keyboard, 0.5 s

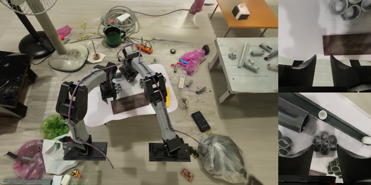R -38 898 620, -22 94 25, 76 1 65, 59. L -157 862 421, -1 100 -2, 97 2 24, 36. Camera 915, 2 87 49, 100 -2 0

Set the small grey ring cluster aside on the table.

R> a3 r22 w4 i2 j1 z28 L> d3 f4 s4 q1 x1
